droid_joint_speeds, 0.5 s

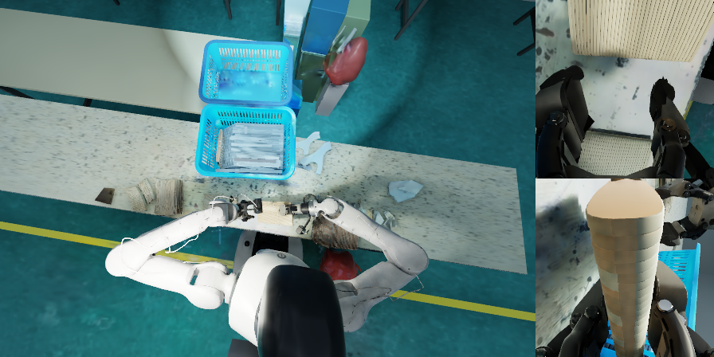R joints 25 -45 -42 -111 -99 8 -38, 300 10 110, -23 90 -38, 4 39 92, 22. L joints 129 13 -129 -137 5 -19 -46, 277 164 94, 11 -47 -88, -97 -26 2, 54. Camera 299 81 1013, 17 3 -98, 15 -99 0

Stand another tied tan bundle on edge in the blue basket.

[-0.03, 0.11, 0.02, 0.03, 0.24, -0.01, -0.15, 1.00, -0.29, -0.23, -0.16, 0.02, -0.40, -0.22, -0.35, 0.55]
